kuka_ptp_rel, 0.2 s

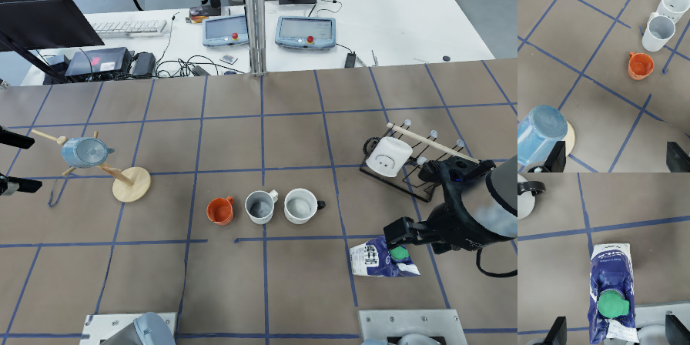R joints 76 -120 124 -85 -89 -8, 262 -293 235, -17 6 -98, -11 -99 -5, 86. L joints -57 -68 -100 -103 70 93, 385 356 403, 17 -29 -94, -86 -51 1, 87. Camera 224 -15 697, 41 4 -91, -2 -100 -5

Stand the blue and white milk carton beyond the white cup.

R: PTP_REL {A1 0.13, A2 0.30, A3 4.03, A4 -4.35, A5 0.02, A6 0.13}
R: GRIP(86.8)
